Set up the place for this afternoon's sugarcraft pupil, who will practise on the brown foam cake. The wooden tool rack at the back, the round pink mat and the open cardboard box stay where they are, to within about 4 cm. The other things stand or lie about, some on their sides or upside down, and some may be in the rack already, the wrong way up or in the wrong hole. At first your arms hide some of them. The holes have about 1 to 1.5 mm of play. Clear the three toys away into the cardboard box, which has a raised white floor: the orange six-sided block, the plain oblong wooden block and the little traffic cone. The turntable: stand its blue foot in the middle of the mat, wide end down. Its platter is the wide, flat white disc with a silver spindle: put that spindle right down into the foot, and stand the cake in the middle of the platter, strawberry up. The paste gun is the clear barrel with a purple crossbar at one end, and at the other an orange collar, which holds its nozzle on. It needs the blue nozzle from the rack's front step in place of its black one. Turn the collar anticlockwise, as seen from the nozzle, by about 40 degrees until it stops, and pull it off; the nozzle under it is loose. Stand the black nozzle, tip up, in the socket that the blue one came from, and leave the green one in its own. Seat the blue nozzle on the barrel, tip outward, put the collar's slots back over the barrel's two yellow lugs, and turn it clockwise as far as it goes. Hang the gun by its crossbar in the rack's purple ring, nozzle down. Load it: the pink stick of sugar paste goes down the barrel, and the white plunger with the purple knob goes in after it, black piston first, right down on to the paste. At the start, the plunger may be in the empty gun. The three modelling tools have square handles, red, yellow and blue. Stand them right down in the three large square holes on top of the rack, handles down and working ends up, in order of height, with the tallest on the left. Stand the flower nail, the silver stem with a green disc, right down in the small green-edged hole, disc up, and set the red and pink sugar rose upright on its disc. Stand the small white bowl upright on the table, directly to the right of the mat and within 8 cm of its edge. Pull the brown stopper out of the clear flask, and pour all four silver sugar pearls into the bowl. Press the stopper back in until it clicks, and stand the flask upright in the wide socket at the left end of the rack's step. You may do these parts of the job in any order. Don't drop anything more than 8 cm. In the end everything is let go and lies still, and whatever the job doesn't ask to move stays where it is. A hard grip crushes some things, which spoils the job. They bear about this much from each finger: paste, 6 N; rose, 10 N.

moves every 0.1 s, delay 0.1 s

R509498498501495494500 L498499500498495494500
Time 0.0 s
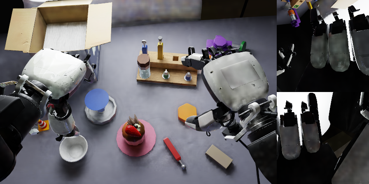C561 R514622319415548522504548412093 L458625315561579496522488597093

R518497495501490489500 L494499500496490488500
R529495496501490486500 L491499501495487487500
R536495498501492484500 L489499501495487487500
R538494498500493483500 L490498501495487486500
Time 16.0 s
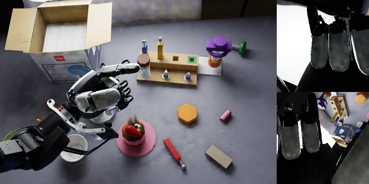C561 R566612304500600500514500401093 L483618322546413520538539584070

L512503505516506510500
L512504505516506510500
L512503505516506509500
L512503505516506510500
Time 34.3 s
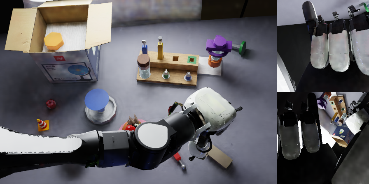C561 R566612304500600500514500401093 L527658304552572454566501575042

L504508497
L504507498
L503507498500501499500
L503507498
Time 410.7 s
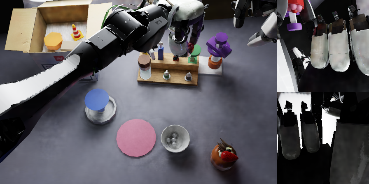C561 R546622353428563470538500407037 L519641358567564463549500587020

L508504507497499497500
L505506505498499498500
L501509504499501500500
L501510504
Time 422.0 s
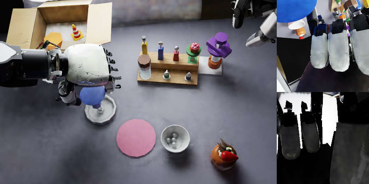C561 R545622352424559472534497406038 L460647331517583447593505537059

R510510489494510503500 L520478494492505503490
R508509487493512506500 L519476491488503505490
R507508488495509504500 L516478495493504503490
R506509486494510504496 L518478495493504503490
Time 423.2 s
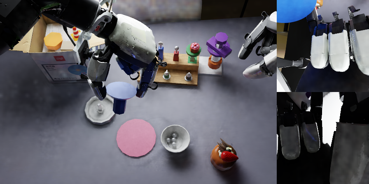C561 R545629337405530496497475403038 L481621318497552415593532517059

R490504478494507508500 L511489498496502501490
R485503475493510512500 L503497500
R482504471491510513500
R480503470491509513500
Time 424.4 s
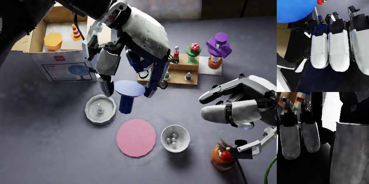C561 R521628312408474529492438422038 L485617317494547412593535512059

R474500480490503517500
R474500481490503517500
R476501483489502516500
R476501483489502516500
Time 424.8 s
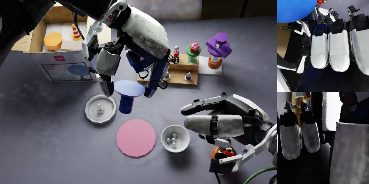C561 R512627306418458539504428431038 L485617317494547412593535512059

R477501485489502516500
R477500485489502517500
R478500486489502517500
R479501487489502517500
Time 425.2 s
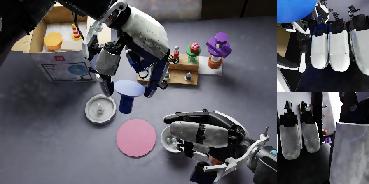C561 R504626303432446549519422441038 L485617317494547412593535512059

R480501489489501517500
R480501490488501517500
R481501491488502517500
R482501492489502517500
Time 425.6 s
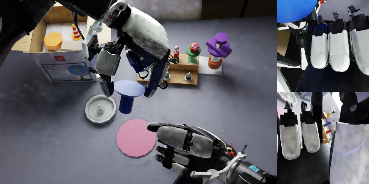C561 R497625299448439560537421452038 L485617317494547412593535512059

R483501492489502517500
R483502493489502517500
R483502493489502517500
R484502494489502517500
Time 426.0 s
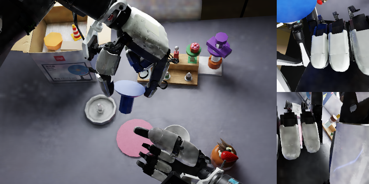C561 R491625298465438571554425461038 L485617317494547412593535512059

R485501495489502518500
R485501496490502518500
R485501497490502517500
R486502497490502517500
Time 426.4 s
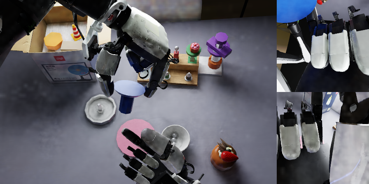C561 R487625298483443580570436469038 L485617317494547412593535512059

R487501498490502518500
R487501499491502518500
R488502500491502518500
R489502501491503518500
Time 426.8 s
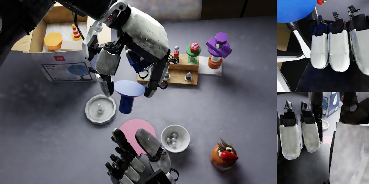C561 R483626298499452588583451474038 L485617317494547412593535512059

R490502503492503518500
R490502504492503519500
R491502505493503519500
R492503506493503519500
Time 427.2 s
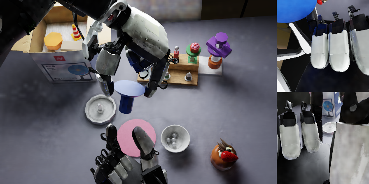C561 R481627300514464592592470474038 L485617317494547412593535512059

R494503508494503519500
R496503508496503517500
R497502506498503511500
R498502505498502508500
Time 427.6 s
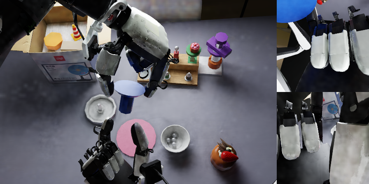C561 R480628303525476594596491472038 L485617317494547412593535512059

R499502506498502508500
R500502507499502509500
R500502507499502509500
R499502505499502507500
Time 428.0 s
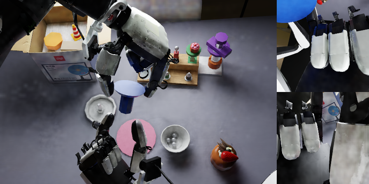C561 R480629306530482594595502470038 L485617317494547412593535512058

R499501503500501504500
hold
hold
hold
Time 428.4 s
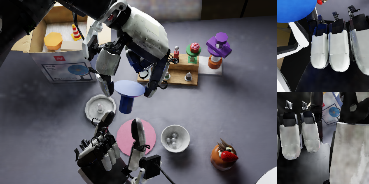C561 R480629307532484593595506469038 L485617317494547412593535512058

hold
R502495505
R504491510
R505488514499500500500
R506487514
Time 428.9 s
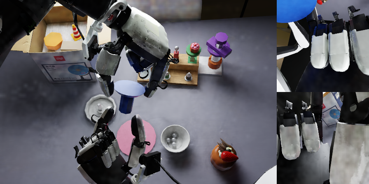C561 R480627309532484593595507469038 L485617317494547412593535512058

R505490510
R504494506
R502499503500500499475
R501500502500500499475
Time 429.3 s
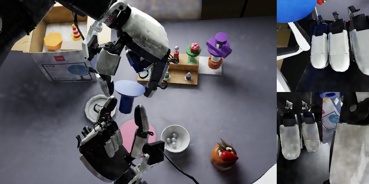C561 R482624312532484593595507469034 L485617317494547412593535512058

R501500501500500500484
R501500501500500500493
R501500501500500500493
R501500500499500500493
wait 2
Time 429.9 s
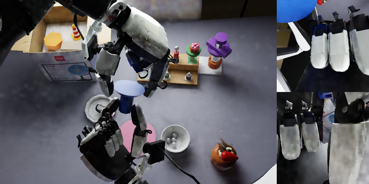C561 R482624312532484593595507469022 L484617317494547412593535513058

hold
hold
L501500500500500500519
L501500500500500500519
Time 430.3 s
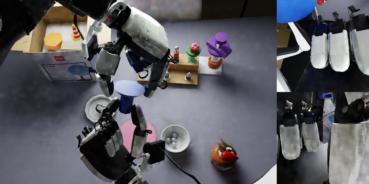C561 R482624312532484594595507469022 L484617317494547412593535513059

L500500500500500500513
L499500500501500500509
L500500500500500500507
L500500500500500500506
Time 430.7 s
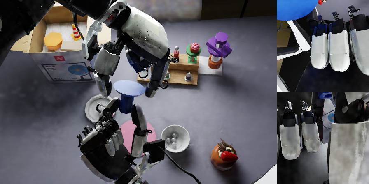C561 R482625313532486594595506469022 L485617317494547412593535513067

L500501500500500500505
L500501500500500500505
L501495504
L502489507
L504483511
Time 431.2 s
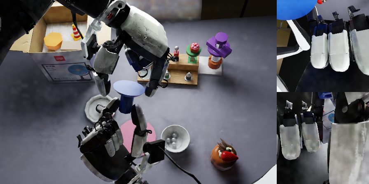C561 R482624312532485594595506469022 L484616318495546412593535513068

L506481513
L504488509
L502496504
hold
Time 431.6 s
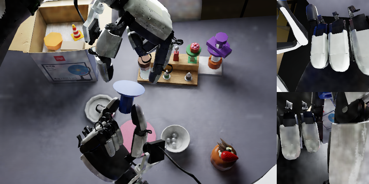C561 R482624312532485594595506469022 L487610321495547412593534513068

hold
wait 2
L505489492
L511477485
L514474483
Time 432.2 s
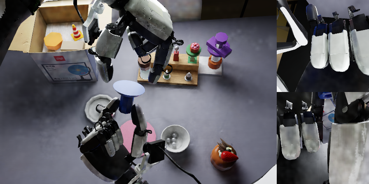C561 R482624312532485594595506469022 L487608320495546411592536514068

R503500500502501494490 L502482478
R506499500504501488490 L490489471
R509500501503501487490 L483492470
R510500502503501487490 L478498473
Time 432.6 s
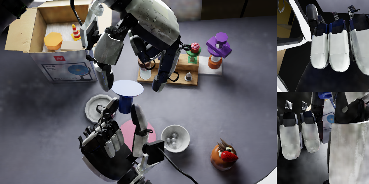C561 R482623312530479593595499469022 L487601310495546411593535513068

R510499501503501487490 L474503474
R509499501503501487490 L472505477
R509499501504501487490 L470511489
R509499501504501486490 L469516498
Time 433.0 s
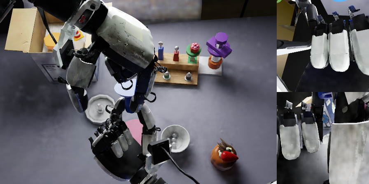C561 R485623312527469591593484467022 L477602302494547412593535512068

R509500502504501487490 L472517502
R510499502505500486490 L483510501
R512499502506500483490 L495503500
R513499502506500481490
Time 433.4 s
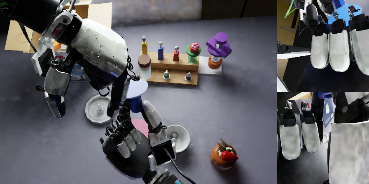C561 R488622312520458589588468465022 L468607303494547412593535513069

R513499502507501481490
R513498503507500481490
R512498502507500481490
R512497502508500481490
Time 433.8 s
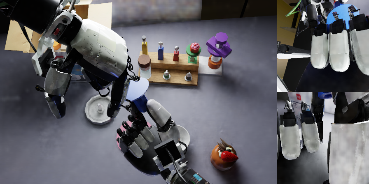C561 R491621311507446584577450461022 L468607303495546412593535513069

R512497502508499482490
R512498503507499482490
R513498504508500482490
R512498503508499482490
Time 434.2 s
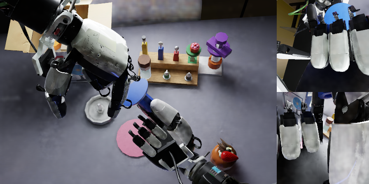C561 R494620311491438578563436456022 L468607303495546412593535513069

R511497503508499482490
R511497503509498482490
R511496503509498483490
R511497504509498483490
